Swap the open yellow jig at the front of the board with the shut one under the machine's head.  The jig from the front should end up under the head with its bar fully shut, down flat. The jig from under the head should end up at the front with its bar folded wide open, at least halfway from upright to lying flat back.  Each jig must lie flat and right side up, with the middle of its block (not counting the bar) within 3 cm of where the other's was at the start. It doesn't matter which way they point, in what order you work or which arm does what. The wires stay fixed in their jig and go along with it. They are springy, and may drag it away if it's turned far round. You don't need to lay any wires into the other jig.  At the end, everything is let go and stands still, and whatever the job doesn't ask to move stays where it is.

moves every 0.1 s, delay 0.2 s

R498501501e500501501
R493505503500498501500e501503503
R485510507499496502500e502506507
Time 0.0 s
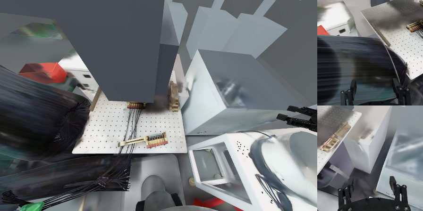C558 R615555286464558573589499545071e613547169 L377556260531558575592501460071e409524152

R476515511499494502500e503509511
R468518513499492503500e504511514
R459519514499490503500e504513517
R453520515498488503500e505514520
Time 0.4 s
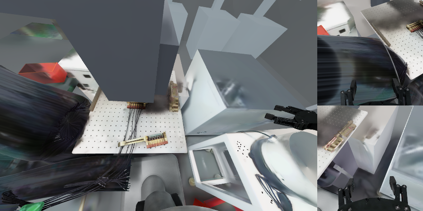C558 R608560289458558570587502550071e613549172 L377556260531558575592501460071e409524152

R446520514499486503500e506515523
R441520512499485502500e505515524
R436518510499484501500e505515527
R433516506500483500500e505514529
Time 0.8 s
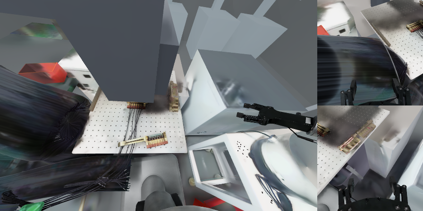C558 R589570295445558560576506564071e615555180 L377556260531558575592501460071e409524152

R432515501501482499500e504512529
R432513496501482499500e505510530
R434511492501481498500e505509531
R438511488502481496500e505507532
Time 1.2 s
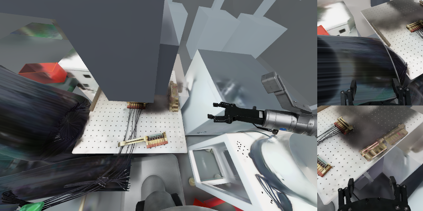C558 R562577296433559545559506580071e617560191 L377556260531558575592501460071e409524152

R443510484502482496500e504505530
R449510480502483496500e504503528
R455510479503484495500e503502526
R461510478503485495500e503501524
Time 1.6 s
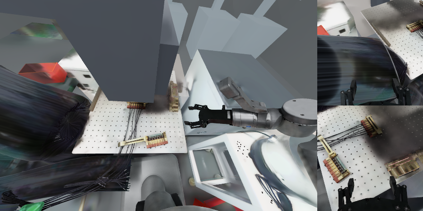C558 R538583291427562528537502593071e619562203 L377556260531558575592501460071e409524152

R467509478502486496500e503499522
R474509479502488496500e503498520
R479508482503490496500e502498516
R484506485503491496500e501499513
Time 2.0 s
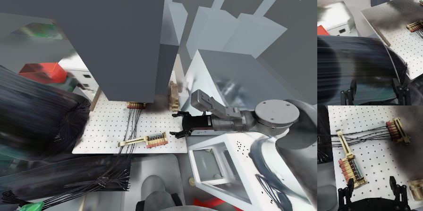C558 R523587282427567515517497598071e620562212 L377556260531558575592501460071e409524152

R489504489502494497500e501499510
R494502493501496499500e501499506
R498501497e501499502
hold
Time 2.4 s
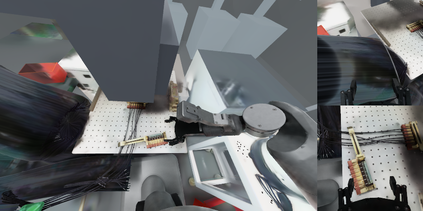C558 R517590276429570509506493600071e620562216 L377556260531558575592501460071e409524152

hold
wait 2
R497500501e499501502
R489500501499499502500e496504508
R477500501498498505500e492507514
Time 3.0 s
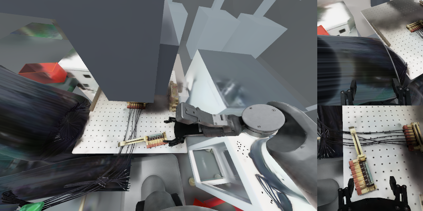C558 R517590276429570509505493600071e620562217 L377556260531558575592501460071e409524152

R466500499497496507500e488509521
R457500497497494507500e484510528
R452501495497493507500e481508534
R449503492497492506500e480505538
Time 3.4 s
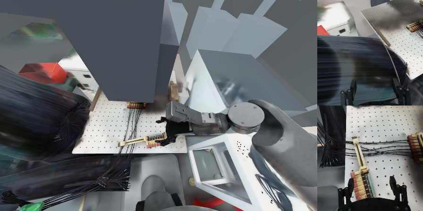C558 R506590276424565503501497600071e617564224 L377556260531558575592501460071e409524152

R450506489498491504500e478502541
R453509487499490501500e477498543
R459513486500491499500e478494542
R467516488501492497500e479491539
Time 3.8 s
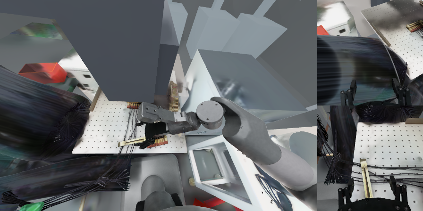C558 R486593272420559491490501600071e609566239 L377556260531558575592501460071e409524152

R475518489501492496500e481489534
R481517493502494496500e484489529
R488514496502496496500e488490522
R494508497502497497500e492494513
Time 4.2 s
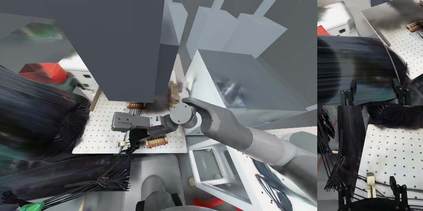C558 R474600267424562483479501598071e601563254 L377556260531558575592501460071e409524152

R497503499e496498505
hold
hold
hold
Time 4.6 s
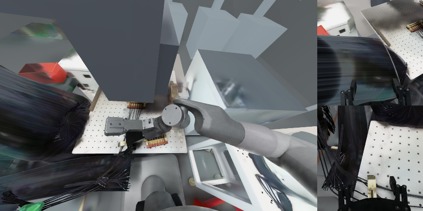C558 R471603266426565482476500597071e598561259 L377556260531558575592501460071e409524152

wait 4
R496504499500500500495
R492509498500500499495
R490511496500500499495
R492509496500500499495
R493510496499500499495
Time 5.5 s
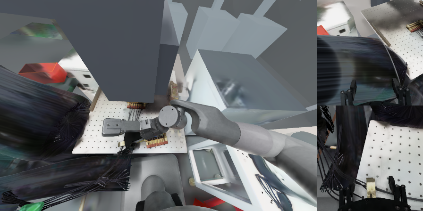C558 R469605266427566483476499597067e596562259 L377556260531558575592501460071e409524152

R492511496499500500495
R495508497499500500495
R499505497499500500495
R500503498500500500495
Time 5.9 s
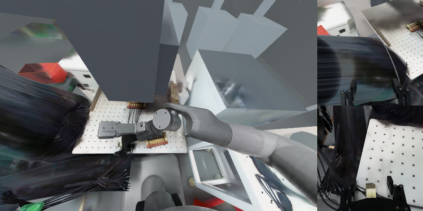C558 R466609265428567483477500597060e593563259 L377556260531558575592501460071e409524152

R500502498500500500495
R500501499500500500495
R500501499500500500495
R500501499499500500495
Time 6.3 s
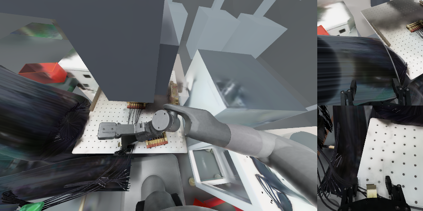C558 R466610265428567483477500597054e592564259 L377556260531558575592501460071e409524152

R500500499500500500495
R500500500500500500495
R500500500500500500495
R500500500500500500495
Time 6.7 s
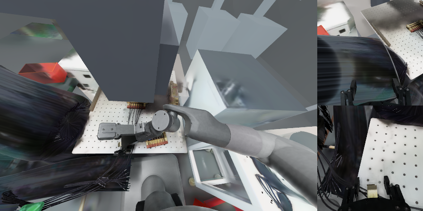C558 R466610264428567482476500597048e592564259 L377556260531558575592501460071e409524152

R500500500500500500495
R500500500500500500495
R500500500500500500495
R500500500500500500495
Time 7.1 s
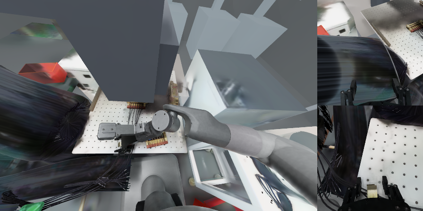C558 R466610265428567483476500597041e592564259 L377556260531558575592501460071e409524152

R500500500500500500495
R500500500500500500495
R500500500500500500495
R500500500500500500495
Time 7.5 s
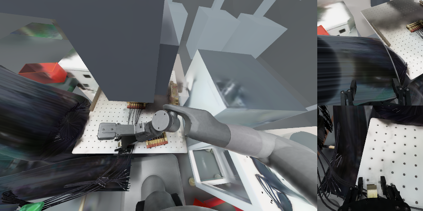C558 R466610265428567483476500597034e592564259 L377556260531558575592501460071e409524152

R500500500500500500495
R500500500500500500495
R500500500500500500495
R500500500500500500495
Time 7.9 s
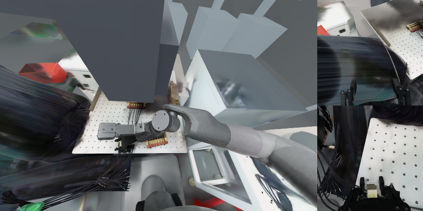C558 R466610265428567483476500597028e592564259 L377556260531558575592501460071e409524152

R500500500500500500495
R500500500500500500495
R500500500500500500495
R500500500500500500495
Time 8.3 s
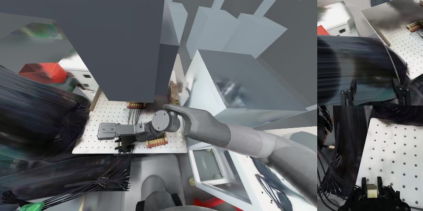C558 R466610265428567483476500597021e592564259 L377556260531558575592501460071e409524152

R500500500500500500495
R500500500500500500495
R500500500500500500495
R500500500500500500509
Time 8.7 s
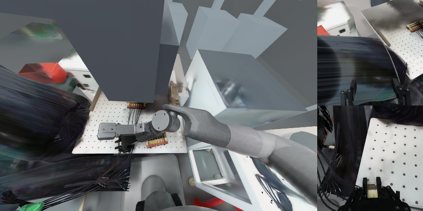C558 R466610265428567483476500597018e592564259 L377556260531558575592501460071e409524152

R500494500499500505500
R500487500498500509500
R502485500497500510500
R502488500498500507500
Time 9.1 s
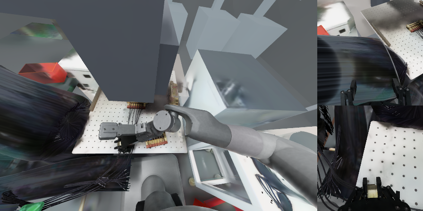C558 R465608264425563482476499597018e593564258 L377556260531558575592501460071e409524152

R503489501498500505500
R503486500498500506500
R504485501498500507500
R504485501498500507500
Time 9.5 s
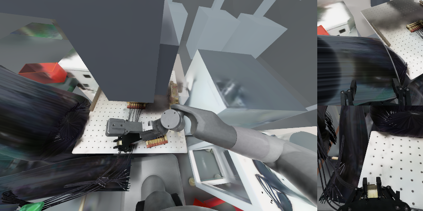C558 R466603265419554480476500597018e597564255 L377556260531558575592501460071e409524152

R504486502499500506500
R505487501499500505500
R506486501498500506500
R507486502498500506500
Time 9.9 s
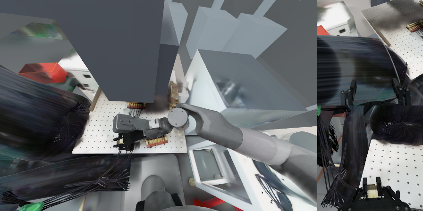C558 R468598265414546479476500597018e601563253 L377556260531558575592501460071e409524152

R508487502499500506500
R507486502499500506500
R505491501499500503500
R506491502499500504500
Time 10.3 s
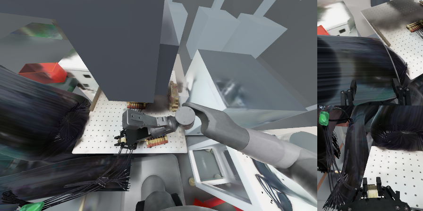C558 R470592266410538478476500597018e605562251 L377556260531558575592501460071e409524152

R508488502498500505500
R510489503498500505500
R510488502499500506500
R511489503499500506500
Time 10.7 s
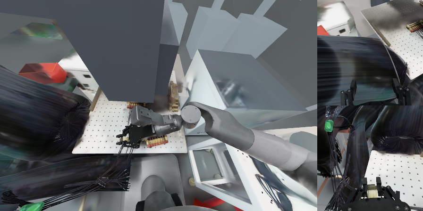C558 R473588266408532477476501597018e608562249 L377556260531558575592501460071e409524152

R507492502499500504500
R508494503499501504500
R511492503498500506500
R513492503498500507500
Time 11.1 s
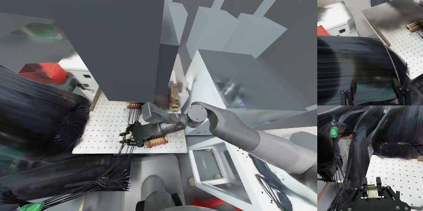C558 R476585267406525477476500597018e611560247 L377556260531558575592501460071e409524152

R512492504498501507500
R509495503498500505500
R510496504499500506500
R513494505498501509500
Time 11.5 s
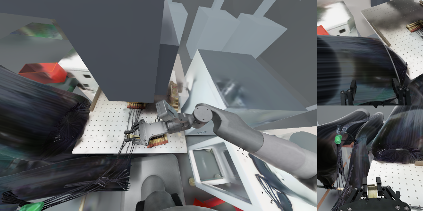C558 R481581268404515476476500597018e614560244 L377556260531558575592501460071e409524152

R514495504497501509500
R512497503498500507500
R512497504498500507500
R514496505498500509500
